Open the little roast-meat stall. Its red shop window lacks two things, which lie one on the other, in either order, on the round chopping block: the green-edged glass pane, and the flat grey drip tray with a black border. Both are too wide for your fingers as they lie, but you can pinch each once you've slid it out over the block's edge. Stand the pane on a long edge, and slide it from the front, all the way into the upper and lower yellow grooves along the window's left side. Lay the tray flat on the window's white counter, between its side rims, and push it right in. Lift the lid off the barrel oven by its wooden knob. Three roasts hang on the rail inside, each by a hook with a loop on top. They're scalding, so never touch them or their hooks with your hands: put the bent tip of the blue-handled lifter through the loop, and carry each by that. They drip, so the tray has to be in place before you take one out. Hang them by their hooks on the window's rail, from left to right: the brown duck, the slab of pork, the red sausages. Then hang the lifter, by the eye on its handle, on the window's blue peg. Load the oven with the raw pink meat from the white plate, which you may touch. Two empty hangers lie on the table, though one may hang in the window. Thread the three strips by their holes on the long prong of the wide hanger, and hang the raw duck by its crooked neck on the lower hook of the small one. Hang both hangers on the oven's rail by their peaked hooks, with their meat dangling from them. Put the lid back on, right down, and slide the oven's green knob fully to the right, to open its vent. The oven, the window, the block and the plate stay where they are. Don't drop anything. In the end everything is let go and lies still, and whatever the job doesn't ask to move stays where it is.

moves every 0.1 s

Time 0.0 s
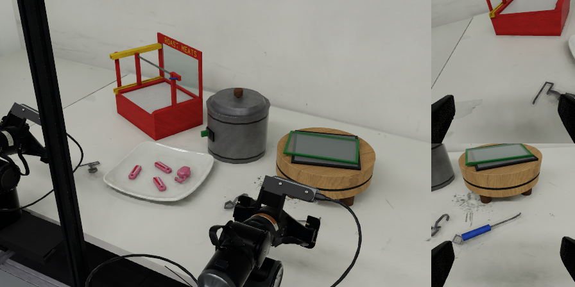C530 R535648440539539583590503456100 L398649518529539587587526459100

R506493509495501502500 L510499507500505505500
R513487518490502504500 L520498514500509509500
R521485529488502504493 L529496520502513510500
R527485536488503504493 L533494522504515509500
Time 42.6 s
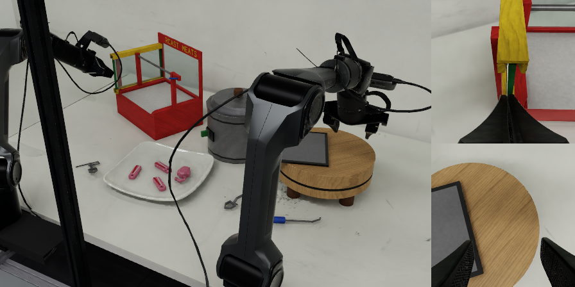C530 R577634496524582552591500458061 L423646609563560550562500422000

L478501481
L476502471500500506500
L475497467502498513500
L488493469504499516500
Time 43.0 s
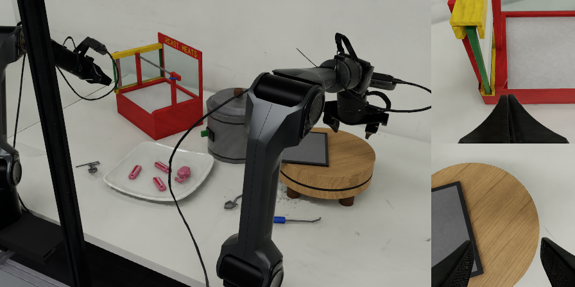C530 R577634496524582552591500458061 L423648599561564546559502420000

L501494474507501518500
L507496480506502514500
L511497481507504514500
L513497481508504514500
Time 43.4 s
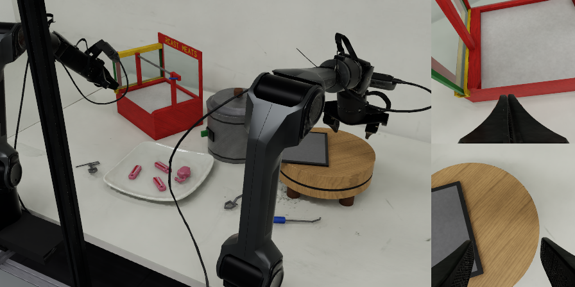C530 R577634496524582552591500458061 L431648591554570546552515416000

L508496484508503512500
L511495484510505512500
L513495483512506513500
L507494487511504511500
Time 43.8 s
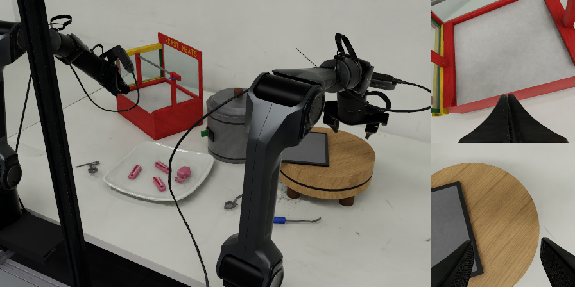C530 R577634496524582552591500458061 L439649584550572547542527414000

L510494486512505511500
L513494485514506511500
L507494490512505509500
L510493489514506509500
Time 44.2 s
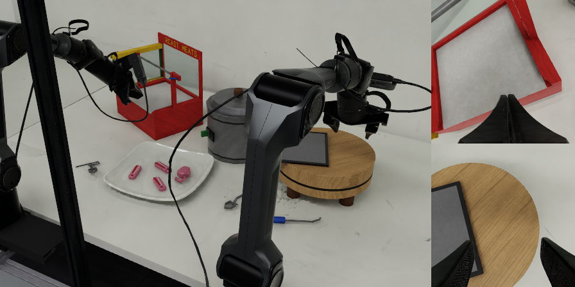C530 R577634496524582552591500458061 L449649577548572550529541413000

L513493487516508509500
L506493492514505508500
L510492490515507508500
L513492489517509507500
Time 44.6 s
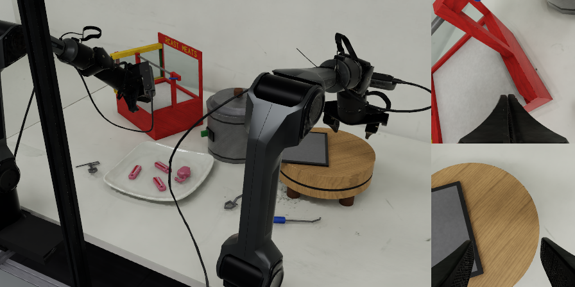C530 R577634496524582552591500458061 L458649570549569554514555417000

L507491494514506505500
L509491491516507505500
L513491489517508504500
L518491485519511505500
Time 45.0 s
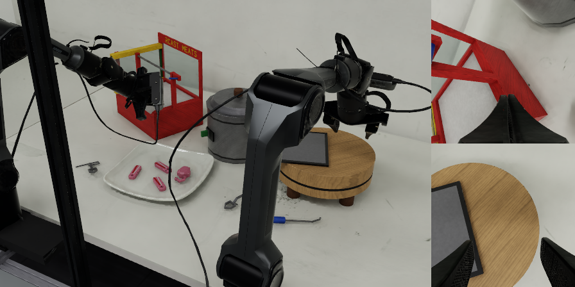C530 R577634496524582552591500458061 L466649563552564557501566425000

L521492483520512505500
L520492483520513503500
L520492483520512501500
L520492483519512500500
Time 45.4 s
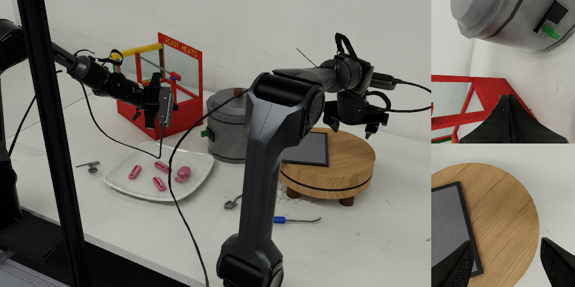C530 R577634496524582552591500458061 L477648554561554558486580441000

L520494483518512499500
L520496483517512499500
L521497482516513498500
L521496481515513497514
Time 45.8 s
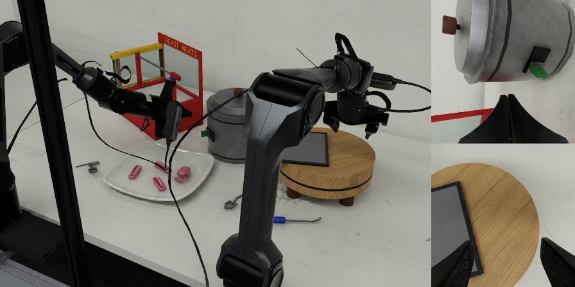C530 R577634496524582552591500458061 L487648544571543555479588458002

L521496481515514496506
L521495481514514495507
L522495480513515494500
L522495480512515494514
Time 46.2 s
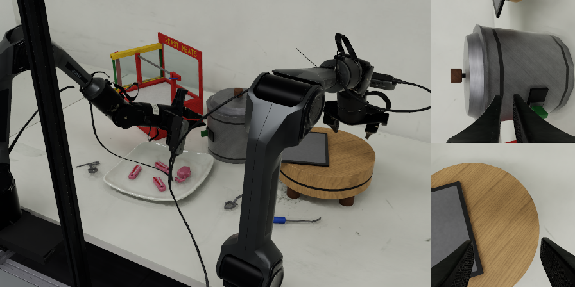C530 R577634496524582552591500458061 L495648536581534548477593472010

L523494479511515493510
L523494480510516492514
L524492480510516491510
L525490481509516491515
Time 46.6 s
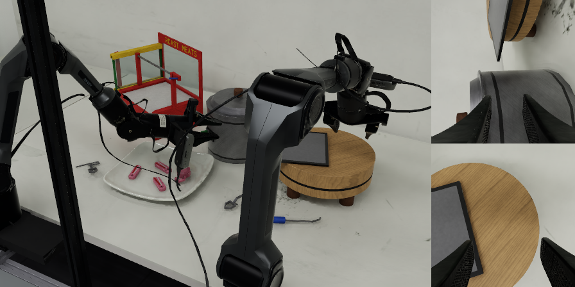C530 R577634496524582552591500458061 L504650526591525534479597486029

L525490480508517491510
L526492483507516491514
L525493486506515492510
L519494492504511493505
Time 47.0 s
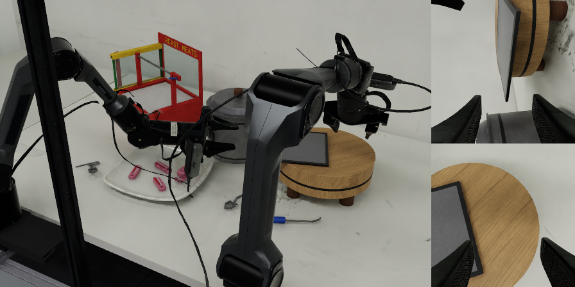C530 R577634496524582552591500458061 L514650517597516517484599496048

L516495499503507494500
L514496505503504495500
L512496508502503496500
L509496509502502496500
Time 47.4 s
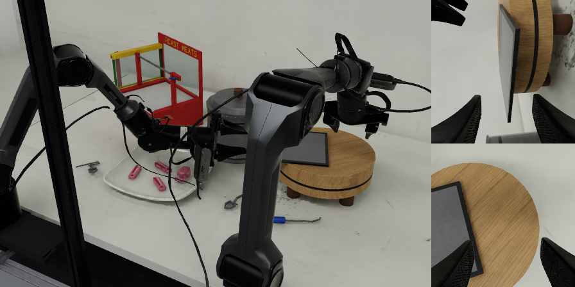C530 R577634496524582552591500458061 L521651514599512509488599499048

L507495509502502496500
L505495509502502496500
L504495509501502497500
L504494510501501497500
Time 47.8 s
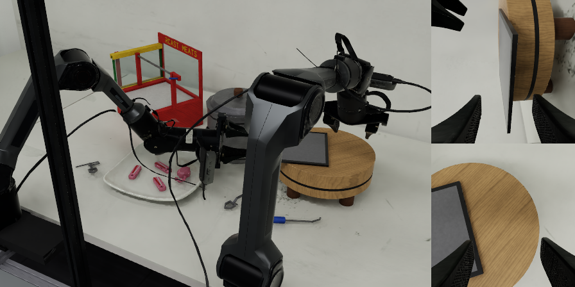C530 R577634496524582552591500458061 L525652513599510506490599500048

L504494510501501497500
L501494511502500497500
L498494511
L496494511
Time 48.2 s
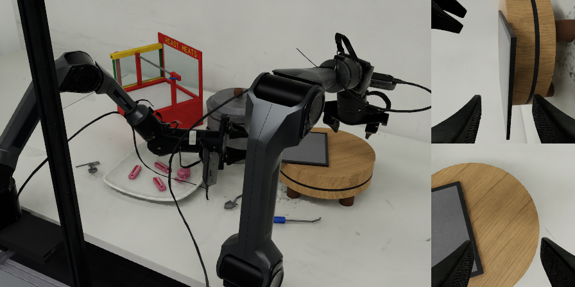C530 R577634496524582552591500458061 L526653513599510505490600500048

L496492511
L496492511
L496493510
L497494509
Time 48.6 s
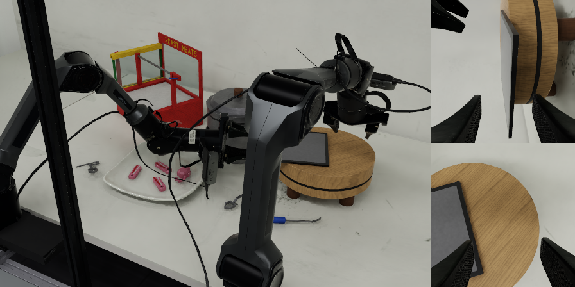C530 R577634496524582552591500458061 L526652514600508505491600501048

L498496506
L499496503
L500496501
L500497500
L500497500
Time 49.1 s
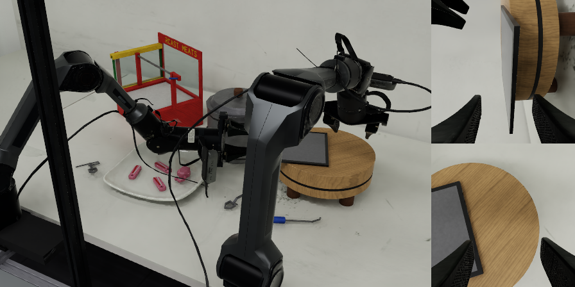C530 R577634496524582552591500458061 L526652515600508505492600501048

L500497500
hold
hold
hold
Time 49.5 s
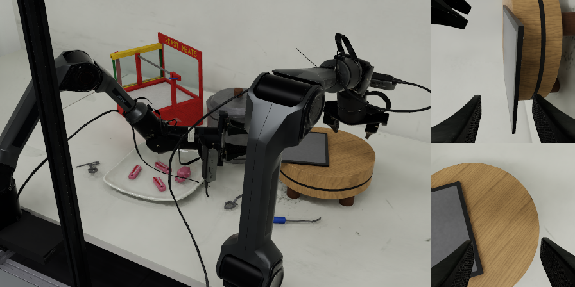C530 R577634496524582552591500458061 L526651515600508505492600502048

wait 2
L508502502500498500500
L515502504500496500500
L516504505500495501500
L515511503498496503500
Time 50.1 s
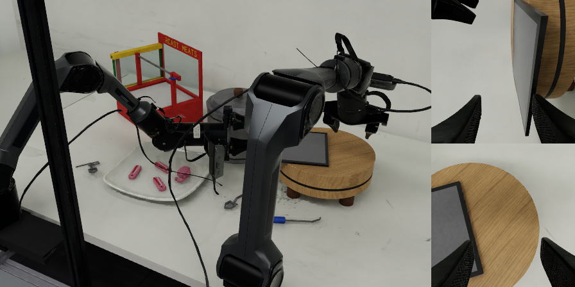C530 R577634496524582552591500458061 L530648517600504509496600503048

L513514501498498504500
L512514501498499504500
L511514501498499503500
L511513500497499503500
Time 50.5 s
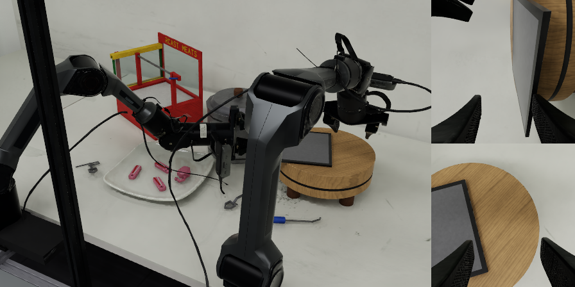C530 R577634496524582552591500458061 L533648518599504510495600504048

L510514499497499503500
L510513498497500503500
L508513498497500503500
L505514498497500503500
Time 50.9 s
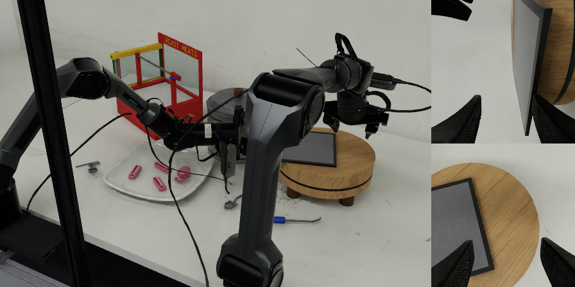C530 R577634496524582552591500458061 L536648518599504510496600504048

L503514498497500504500
L502514497498500504463
L502514497498500504463
L502513497498500503477
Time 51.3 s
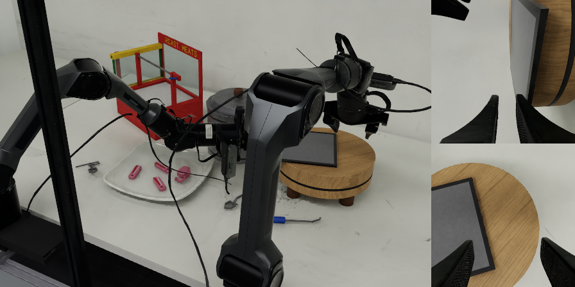C530 R577634496524582552591500458061 L536649518599505510495600503016

L501511497498500503495
L501507499
L500503500
hold
